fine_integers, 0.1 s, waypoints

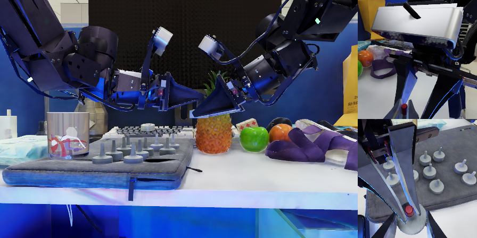R 427 -56 112, 27 82 -51, 95 -32 -1, 32. L 428 -48 141, 18 -98 -10, -98 -19 4, 8. Camera -25 -14 116, 100 -1 -3, -1 -100 0
42729,-5570,11211,-18820,-13377,-10652,3168,42836,-4808,14131,14392,-11420,12617,768

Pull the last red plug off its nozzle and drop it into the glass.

42579,-5497,9952,-18551,-13510,-10601,0,42916,-4728,16592,14202,-11554,12909,0
